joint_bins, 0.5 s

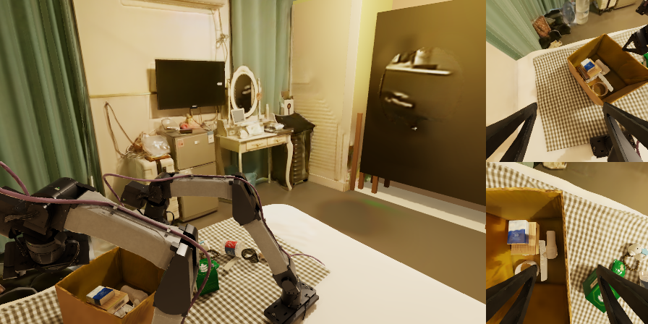R joints 41 120 120 -70 10 23, 383 61 205, 37 9 -92, 27 -96 1, 82. L joints 45 73 100 -88 30 54, 230 340 361, 65 -6 -76, -25 -96 -13, 89. Camera -439 409 772, 68 -66 -32, -69 -72 0

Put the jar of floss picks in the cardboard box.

98 101 88 128 113 101 234 128 128 128 128 128 128 255
